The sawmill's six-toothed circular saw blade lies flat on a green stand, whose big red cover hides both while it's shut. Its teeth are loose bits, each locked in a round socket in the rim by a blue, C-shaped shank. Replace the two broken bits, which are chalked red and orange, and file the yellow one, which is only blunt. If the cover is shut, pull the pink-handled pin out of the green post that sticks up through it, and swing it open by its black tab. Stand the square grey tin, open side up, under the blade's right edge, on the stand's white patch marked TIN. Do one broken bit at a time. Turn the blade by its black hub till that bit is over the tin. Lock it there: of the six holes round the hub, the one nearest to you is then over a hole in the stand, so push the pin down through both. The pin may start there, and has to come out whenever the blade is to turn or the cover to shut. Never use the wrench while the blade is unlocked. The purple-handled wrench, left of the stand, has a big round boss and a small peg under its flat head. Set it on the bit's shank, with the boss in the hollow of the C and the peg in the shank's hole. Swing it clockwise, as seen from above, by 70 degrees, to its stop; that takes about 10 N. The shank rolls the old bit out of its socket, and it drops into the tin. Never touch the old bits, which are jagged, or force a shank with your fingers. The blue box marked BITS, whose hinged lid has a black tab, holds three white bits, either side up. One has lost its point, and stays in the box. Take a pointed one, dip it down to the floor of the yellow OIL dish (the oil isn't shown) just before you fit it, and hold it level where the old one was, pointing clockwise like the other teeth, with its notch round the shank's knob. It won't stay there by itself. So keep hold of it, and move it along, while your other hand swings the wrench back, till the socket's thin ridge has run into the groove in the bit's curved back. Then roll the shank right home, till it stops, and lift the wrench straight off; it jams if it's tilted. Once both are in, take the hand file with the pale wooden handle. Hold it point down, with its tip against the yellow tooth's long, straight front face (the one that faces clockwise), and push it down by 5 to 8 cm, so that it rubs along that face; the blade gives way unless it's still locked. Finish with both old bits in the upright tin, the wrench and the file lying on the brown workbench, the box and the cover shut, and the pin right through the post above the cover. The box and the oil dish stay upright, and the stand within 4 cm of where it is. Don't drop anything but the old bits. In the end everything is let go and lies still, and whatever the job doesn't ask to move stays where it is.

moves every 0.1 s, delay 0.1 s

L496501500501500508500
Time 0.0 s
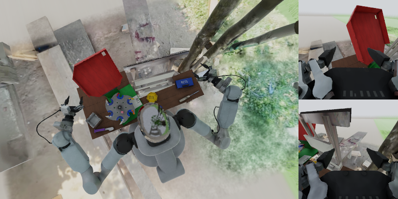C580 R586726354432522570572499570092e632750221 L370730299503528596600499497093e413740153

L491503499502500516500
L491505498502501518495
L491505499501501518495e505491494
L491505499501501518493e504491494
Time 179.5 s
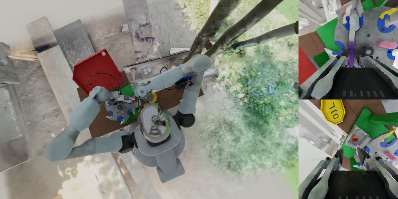C580 R480765305483598506457498410039e573671335 L443773296519598502510500401018e397660217

L500501491499492500490
L500501491499491500490
L501501491499491500490e507492492
L501501491499492501490e512487494
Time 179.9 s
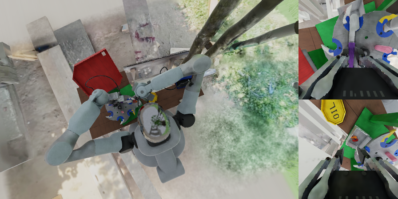C580 R481766305483598506457498410039e573670334 L444773293520598505523500403018e396661213

L501501492499492501490
L501501492498492500490
L501501493499495500490e513486498
L501501493499495500490e518481498
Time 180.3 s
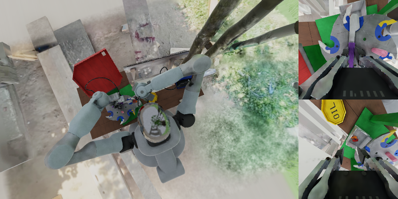C580 R481766306483598506457499410039e573670334 L444773291519598507533500406018e399658210

L502501492499493500490
L502501492498495500490
L502501492e512489501
L502501493e512489502
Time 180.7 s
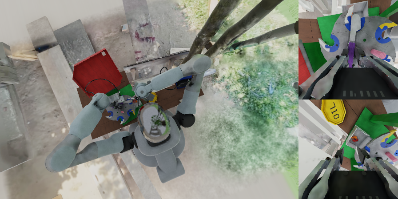C580 R481766306483598506457499410039e573670334 L444773291518598509539501408019e403654209

L501502493
L502502493
L502502493
L502502493
L502502493
L502502493
L502502493
L502502493
L502502493
L502502493
L502502493
L501502496498504500490
L500501499498510500490
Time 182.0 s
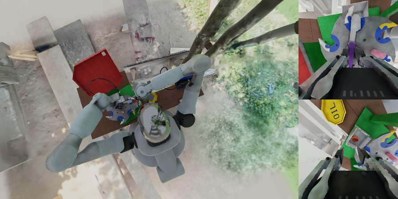C580 R481766306483598506457499410039e573670334 L444773291518598509538501408019e406651210

L500501501498512499490
L500500505499511499490e503495515
L500499504500506500490e505495510
L499499504
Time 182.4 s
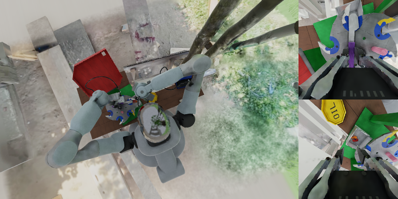C580 R481766306483598506457499410039e573670334 L444773291520598504524499403018e406650214

L499495503
L499492503
L500490503
L500490503
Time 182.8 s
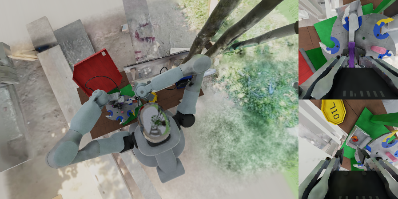C580 R481766306483598506457499410039e573670334 L444771291519598503523499403018e407650214

L500493503
L500497503
L500498503
L500498503
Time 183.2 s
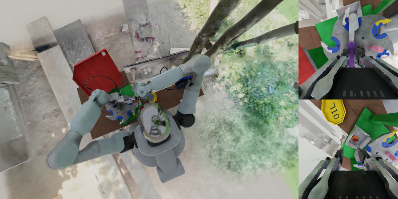C580 R481766306483598506457499410039e573670334 L444770292519598503523499403018e408649213

L500498503
L501498503
L501498503
L501499502
L500499502
L500499502
L500499502
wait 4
R514504504503504497500 L501497500
R529507508505508493500 L501494500
R533508508506508491500 L500493500
R532508510506508492500e500479485 L498489500
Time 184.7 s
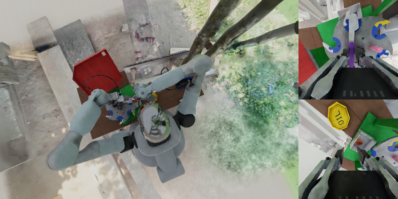C580 R488767308490599512451506413039e574667332 L444768292519598504523499403018e408649212

R534508510506508492500e501476482 L498484500
R536508511507508491500 L497482501
R522505507504504495500 L498489501
R521505506503504496500 L488492496500501500490
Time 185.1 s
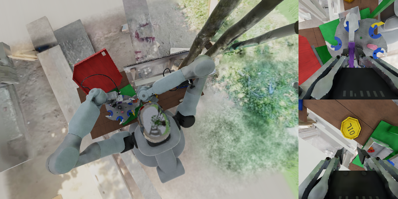C580 R501770312503598521443519420039e574659326 L443762292519598504523499403018e409649208

R529506510505507495500e501479481 L478491489
R535508511506508494500e499474476 L472489489500501500490
R524504509505506495500 L481493494
R524504507504505496500 L480495493e494509487
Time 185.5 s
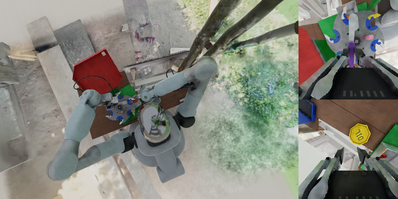C580 R512772316512596526437528427039e575654320 L435759288519598503521499402018e409651202

R530505511505506497500 L474495487499501500490e494511482
R535506513505507497500e510488484 L471494486
R524504508503505498500e502484481 L480496491500500500490
R524502510504505498500 L481498489500501500490
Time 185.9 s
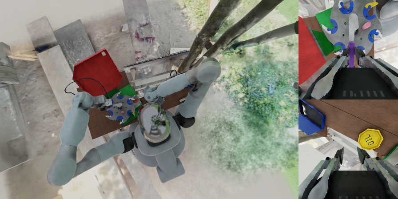C580 R523774320518593531432534435039e578651317 L426757283519598502520498402018e407654195

R529503513504507499500 L475499484e505501488
R534505513504507500500 L472500483499501500490e508499488
R523503508503505500500e514496489 L480500488
R524503508502505501508e519496486 L481501487
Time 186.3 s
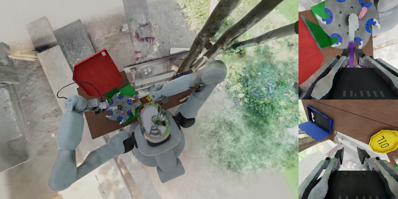C580 R534775325521591534427538443039e585650313 L416756277519598500517497402018e409655190

R529502515503506502508 L476502482499501501490e509497491
R534503514502507503506 L473503480499501500490e511493493
R523502508501505502500 L481502486
R522502508500505503509e534509484 L482503485499500500490
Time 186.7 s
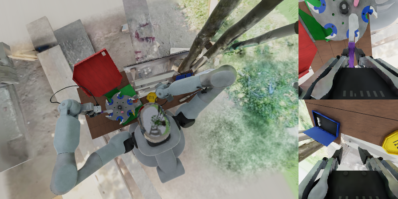C580 R544776331522591536422538451047e598653308 L408757271519598499516496401018e412654187

R527500515500505505509e548517476 L478504480499502500490e510494497
R532501516500507507506 L475505478499502500490e512491499
R520501510500505505500 L482502484
R520501509499505505509e536523477 L484505484498500500490
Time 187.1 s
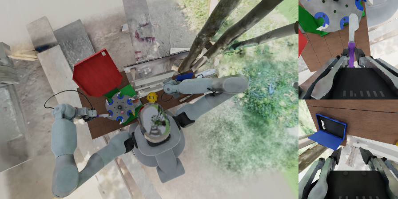C580 R555776336518592535416533456055e617661299 L400759263519598497513495401018e415652186

R526499516499506507509e546533466 L481508479498501500490e506493504
R529500518499508510507 L479511476498502499490e507491507
R518500513500505507500 L484507482
R518499513499505507509e517513471 L489514486497500499490
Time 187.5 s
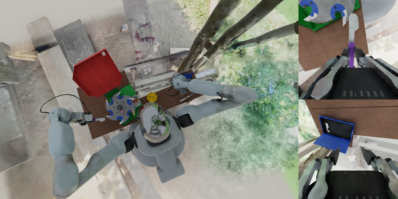C580 R565776342512594532411524462063e633674287 L392762255519598495510493401018e416650187

R525497518498506509508e514506462 L490521485497502498490e492502510
R532496522497508510506 L490526482497502497490e489504510
R522498515498505506500 L493517487497501498490
R522497516499506506509 L500521492497501498490
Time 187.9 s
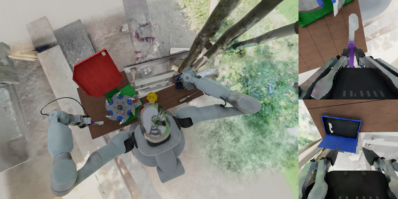C580 R574776348503596528406512468071e638677275 L388769250521597491507489401018e413652190

R524497518497506510508e471445477 L502529494497502498490
R536495522496508509506e463440483 L505534494497502496490
R529498515497506504500 L504522495497501497490
R515500507499503500500 L505521497498500498490
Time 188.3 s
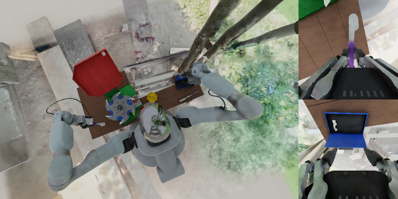C580 R582774355493597524403499475079e630662268 L389780247525596486504485401018e406656193

Re485482502 L505524500498501498490
Re479476502 L508525499498501497490
R503500500 L505517500
L502514500
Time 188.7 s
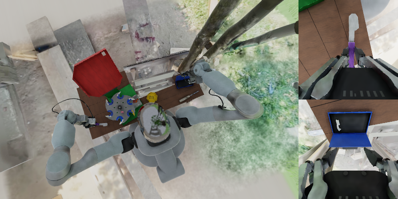C580 R584775356493597523403498476079e624655268 L391789247527595484503483402018e401661195

Re481482502 L502513499
Re475477503 L502512499
R503501500 L502510499
L501508499
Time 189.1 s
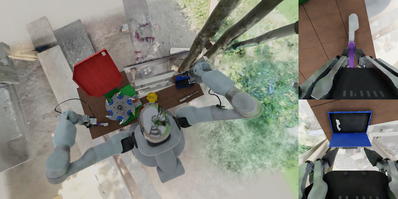C580 R584774356493597524403498476079e618650269 L391794247527595484503483402018e398663196

Re479484503 L501505499
Re473479504 L501505500
R503501499 L500506500
R501501499 L500506499
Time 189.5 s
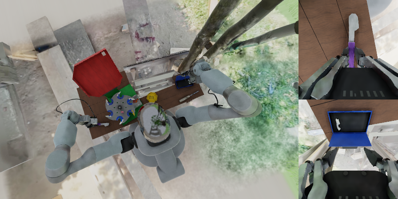C580 R584774356493597524403498476079e611645270 L392796247527595484503483402018e397665196

Re481488503 L500505499
Re482488503 L500503499
R503502498 L500502499
R501502499
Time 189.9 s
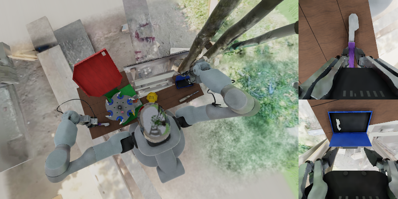C580 R584774356493597524403499476079e607642271 L392798247527595484503483402018e396666197

hold
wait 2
R497510509500500500495 L500500500499500500519
R495520519500500500495 L500500500499500500519
R495527517 L501500500500500500516
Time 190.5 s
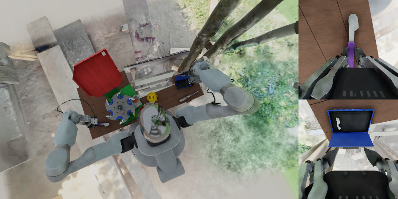C580 R584777359493597524403499476077e607643275 L392798247527595483503482402025e396666197

R497530512e496507534 L501500500500500499506
R500516495498499500500e489497515
R503499482496499499500
R505494478493500498500 L499494501
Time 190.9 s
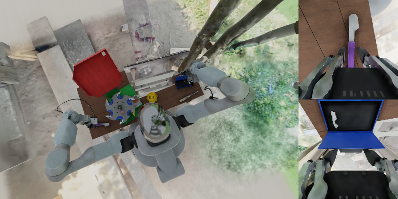C580 R583785360493597522403498476075e605644285 L391798247527595483503482402036e396666197

R504496477491500498500 L498489501
R505499479491500498500e476488505 L493480504
R505501479491500498500e470488510 L491473505
R508506478490501497500 L492482505
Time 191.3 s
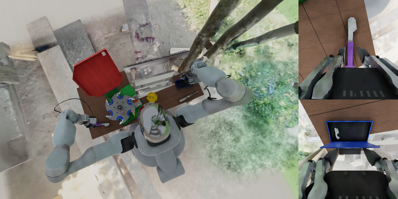C580 R585784351495599510403498476075e599640284 L391792248528594483503481402036e397664197

R506509479490501497500 L496495502
R504512481494500498500e480497514
R502513485e479496511
R504510488
